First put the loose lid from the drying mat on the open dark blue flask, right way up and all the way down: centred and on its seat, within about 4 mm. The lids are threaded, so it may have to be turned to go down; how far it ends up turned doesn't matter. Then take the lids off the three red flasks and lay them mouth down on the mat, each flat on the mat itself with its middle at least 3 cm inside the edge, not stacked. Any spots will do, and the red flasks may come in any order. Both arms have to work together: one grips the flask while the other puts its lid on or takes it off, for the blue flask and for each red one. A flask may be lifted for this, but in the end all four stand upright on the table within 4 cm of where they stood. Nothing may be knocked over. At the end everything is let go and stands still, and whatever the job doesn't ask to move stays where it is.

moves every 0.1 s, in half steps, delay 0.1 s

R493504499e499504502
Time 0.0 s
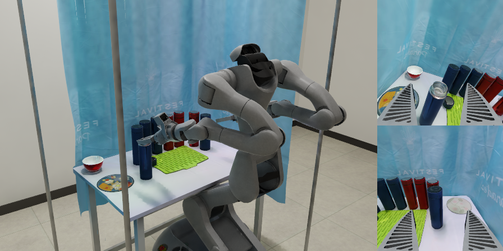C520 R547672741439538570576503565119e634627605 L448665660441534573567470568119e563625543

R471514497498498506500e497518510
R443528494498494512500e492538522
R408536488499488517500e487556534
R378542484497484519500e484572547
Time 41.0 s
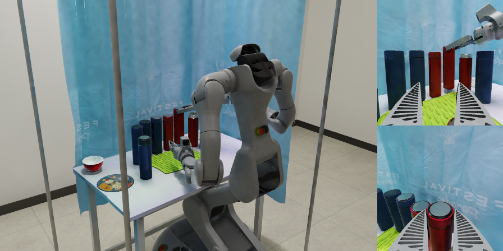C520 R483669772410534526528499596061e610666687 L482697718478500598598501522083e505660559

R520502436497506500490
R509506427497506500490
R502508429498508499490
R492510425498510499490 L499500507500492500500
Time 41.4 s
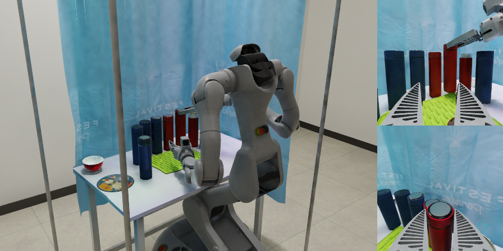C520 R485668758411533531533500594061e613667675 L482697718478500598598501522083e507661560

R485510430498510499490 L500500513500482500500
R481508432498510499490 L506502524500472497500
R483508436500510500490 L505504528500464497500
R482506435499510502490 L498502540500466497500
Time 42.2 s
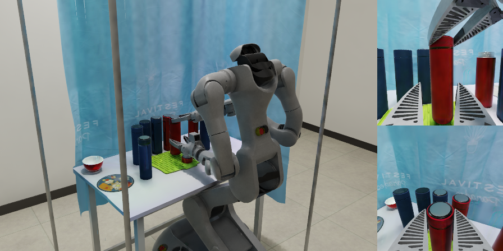C520 R478670734415534541544500590061e613667653 L480698729448500585585501552079e522667577

R501502496 L494496510502500501460
R502500501 L500498503500500500460
L501498498501500498460
R500500500500494500490 L501498498501508498460
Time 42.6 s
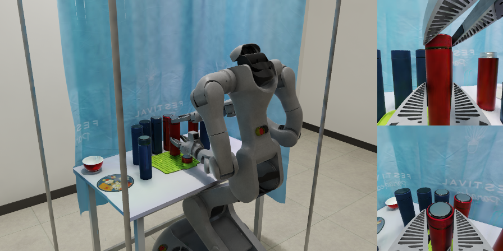C520 R477670732416534542545500589061e613667652 L478697731448500585585501552056e521667578

R500500500500488500490 L501500498501516498460
R498500499500480500490 L497500497500522500490
R498500499500474500490 L495500496500526500490
R497500497501470498490 L495500496499530502490
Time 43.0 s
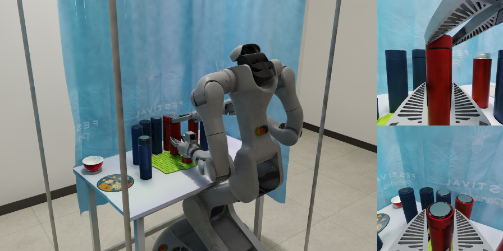C520 R478670733412533533536501593061e615667658 L479697731458500591591500542056e515667574

R497498497501468498490 L494500498500534503490
R497496500500466500490 L494498500502536501490
R497496500502466501490 L494498500502536501490
R497496500503466500490 L494498500500536503490
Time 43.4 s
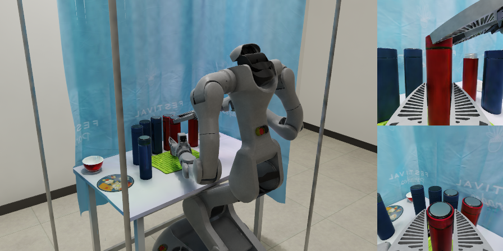C520 R478670732407534512513501599061e618667673 L478698730481500598598499519056e502664569

R499496502503468500490 L494498500500536503490
R499494502502470501490 L493496502500532503490
R499494502500472500490 L493496502500530503490
R497492503500476500490 L495496503500524503490
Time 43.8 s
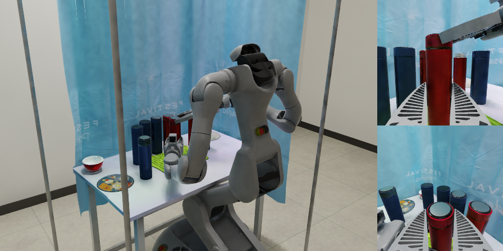C520 R478670732406534492491501600061e619664687 L478698730505500600600499495056e489661570

R497494503502482501490 L495494503500520503490
R499488502500490500490 L496490502502512501490
R498480499 L497490503
R498478499 L499492502
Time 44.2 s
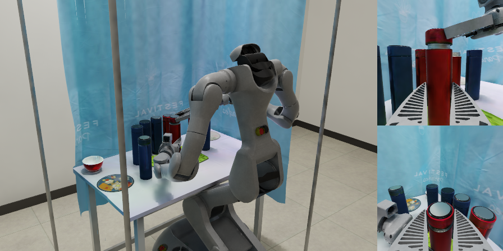C520 R478668733408534482481500598061e618662695 L477698730516501599599500484056e482659573

R498478499 L499492502
R501482498 L502492501
R501486498 L502492501
R501490498 L499494502
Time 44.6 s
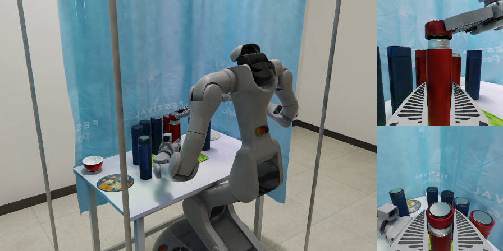C520 R477664733408534482481500598061e617661697 L477698730516501599599500484056e482659573

R501488498
R501488498
R500490497
R500494497
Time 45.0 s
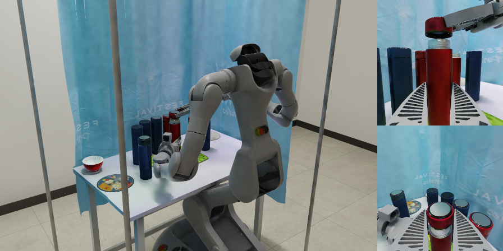C520 R478662733408534482481500598061e616661697 L477697731517500599599500483056e482659573

hold
hold
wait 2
R515500497500504500490
R528500495500510500490
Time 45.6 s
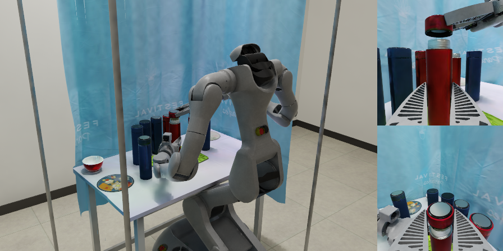C520 R478661733408534482481500598061e617661696 L477697731517500599599500483056e482659573

R548508486498518499490
R564510480497522500490
R570516473496520499490
R571518471496520499490
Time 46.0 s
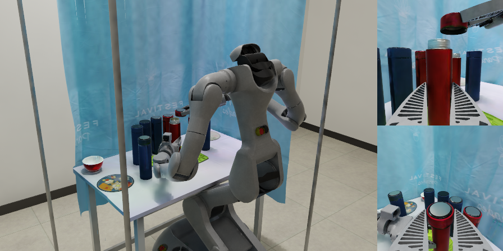C520 R488660732406533495494499600061e625662685 L477697731517500599599500483056e482659573

R570518475496518499490
R570520478497518497490
R572518482498516499490
R571518481498514499490
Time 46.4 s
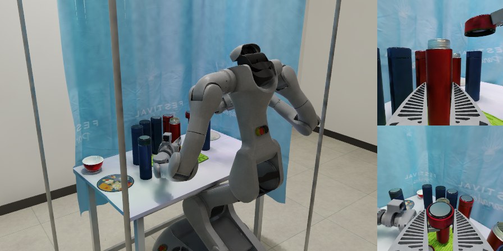C520 R502661729406533507507500600061e636660665 L477697731517500599599500483056e482659573

R571524481498514499490
R571522481498514499490
R569530483498514499490
R567538483498512499490
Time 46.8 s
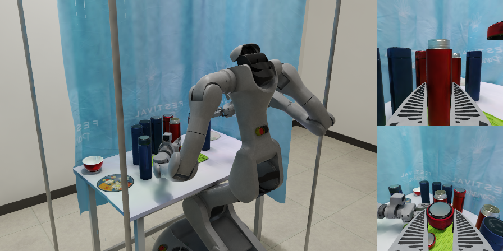C520 R516664726407533516517499599061e644652646 L477697731517500599599500483056e482659573

R561550486497510500490
R556560489497510497490
R543568489497508497490 L507500511500494500490
R532572490498506499490 L512500523500486500490
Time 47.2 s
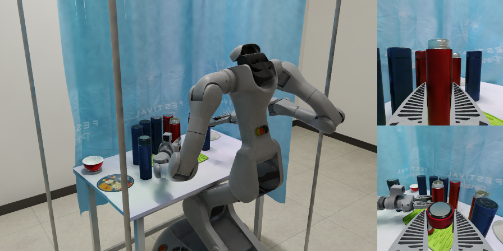C520 R527673724408533522523500597061e647643630 L477697731516500599599500484056e483660574

R522576495 L526504540500476500490
R514576499 L532506553500470500490
R506576500 L535502558500468497490
R500574500 L532498558500468497490
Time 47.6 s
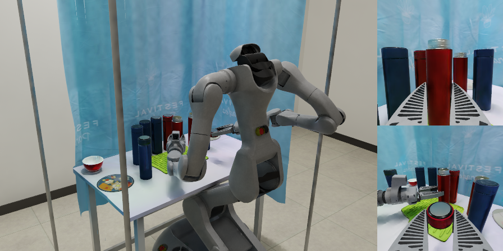C520 R531688722409534523525500597061e645641626 L481698740498500600600502502056e492664577

R495572503 L532498558500468497490
R489570507 L528502560500468497490
R478562510 L518500562501474498490
R468554513 L506496565501480498490
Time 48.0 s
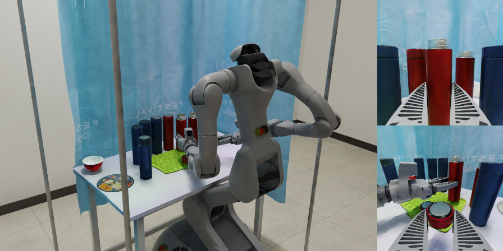C520 R529702723409534523525501597061e642646628 L487698751477501597597501523056e505669588

R457544517 L496490564501488498490
R451536519 L491490563502494501490
R448530519 L484494560
R446528518 L482492558
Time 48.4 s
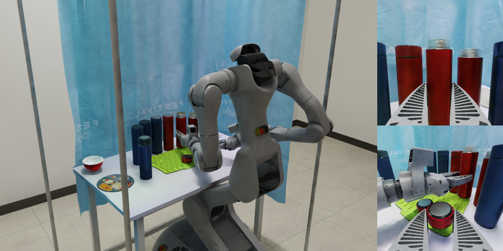C520 R520710725409534523525501597061e636652633 L486699763469501595595500531056e507669602

R455534517 L484496547
R464540514 L486502535
R479540509 L492512519
R492536504 L494516508
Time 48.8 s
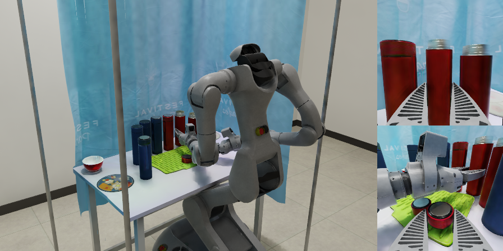C520 R512718728409534523525501597061e630657637 L484700772469500595595501531056e504667612

R499528502 L496514502
R500520500 L496510502
R498510499500502500517 L497508503500498500514
R497506497500502500517 L499506502498498499509
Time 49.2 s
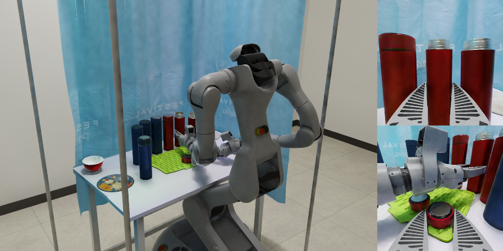C520 R512722728409534524525500597061e628659639 L484702772469499595595501531056e503666616

R498506496500500500516 L500506500498498499508e489498504
R500506497 L501506498e486498504
R512496495 L492506494
R523488491 L496502489
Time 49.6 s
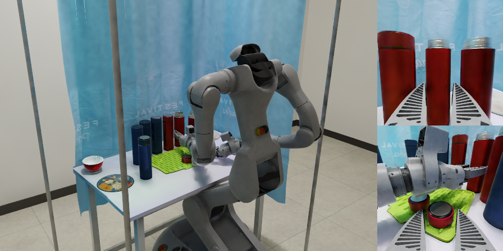C520 R512722728409534524526500597075e629658638 L484703772468500595595500532062e502665616

R544476485 L510504479
R556470479 L514510470
R560468475 L518512463
R560468475 L519512459
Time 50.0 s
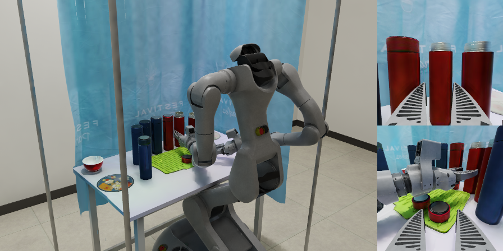C520 R520717727409533525526500597075e634654635 L484702769468499595595500532062e503667612

R548456480500502500500 L519512459497500500506
R538442485500504500500 L521512460497500500506
R523464491 L515512473
R500466500499508502500 L514512478498502499506
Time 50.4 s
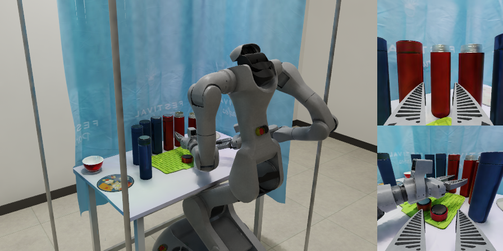C520 R529707724409533526527499596075e640647629 L486702762468499595595500532067e505668604

R483448511500512503500 L513508475498502499506
R477436512499512504500 L514508470
R488464505499508502500 L511510481
R484466507499508502500 L510512479497500500505
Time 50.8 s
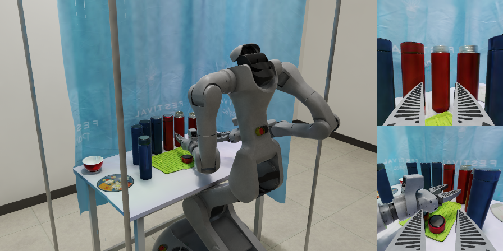C520 R526696726410531532534500594075e640645625 L488702757469499595595500532072e506669599

R478452513502510501500 L510508472498500499505
R477450515502510501500 L510508472
R474454515499510502500 L507508467
R468450520500510503500 L505506460497502500500
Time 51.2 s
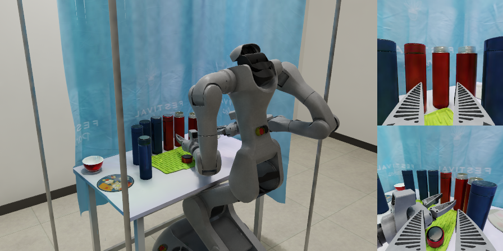C520 R521687729412529538540500592075e638644623 L488701753468499595595500532075e506669594

R460446526503510503500 L505508457497504500505
R457448529502510501500 L503508456497504497505
R455452532502510501500 L502506457497502497505
R450456534502508501500 L501506459498502499500
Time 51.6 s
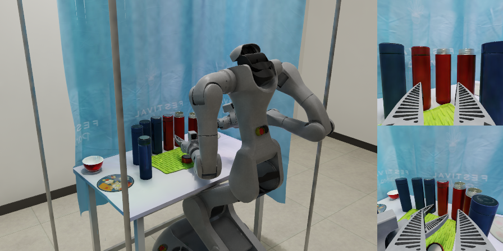C520 R513677733415528544546501589075e633648624 L488700745470499595595501530079e506669586

R445462537502506501500 L499506457498504499500
R443466541502506501500 L496502458
R441472542 L498500459498504499500
R441474542503504500500 L498502459
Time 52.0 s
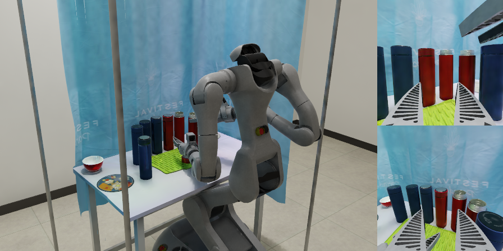C520 R502670740416528547549501587075e623657631 L486700738472499596596501528081e504667578

R440484544 L498502459497504497500
R438490542501504498500 L501500459498504496500
R438494542 L499504457498504499500
R438496542498502499500 L499504457498504499500
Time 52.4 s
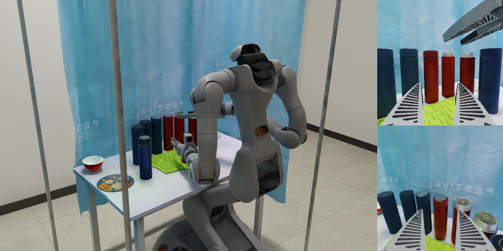C520 R490668747417528549551500586075e612664642 L484698730474499597597501526081e503665570

R463498529 L502504476
R468496526 L505502478500504497505
R463502526 L502500476500504497505
R463502526 L501502474
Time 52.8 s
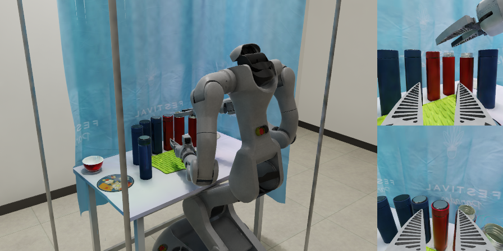C520 R481668752418529549551501586075e603667650 L482698725477499597597501523083e501663565

R479500516 L503504484
R481502513500500497500 L503504487
R480504515 L504502485
R480502515 L504502485
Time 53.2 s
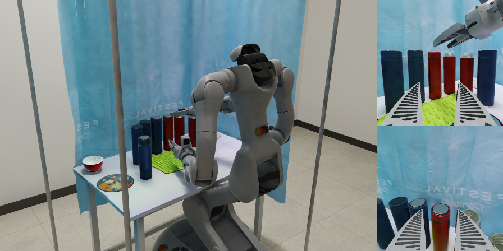C520 R476668755418530548551500586075e597668654 L482697721477499597597502523084e500661562

R485502511 L505504488
R489502509 L505504491
R489504509 L505502491500502497500
R489504507 L504502493
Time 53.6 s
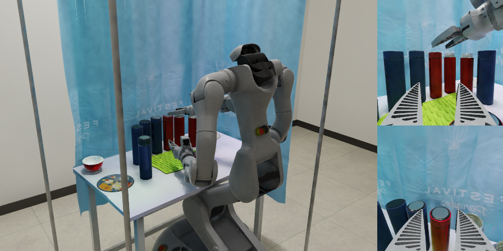C520 R473667757418530548551500586075e594668657 L481697720477499597597501523084e500660561

R489504507 L504504493
R491504508 L505504491
R494502508 L505504494
R497500503 L505504497
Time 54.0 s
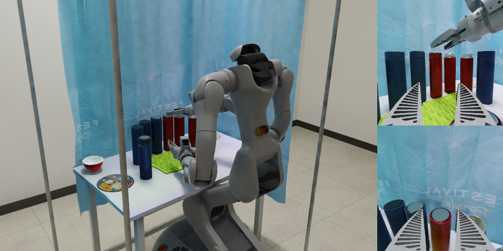C520 R471668758418530548551500586075e593668658 L481697718478499598598501522084e499660560

L505504497
R500504503 L505504497
R500504503 L506504500
R502504501 L506502500
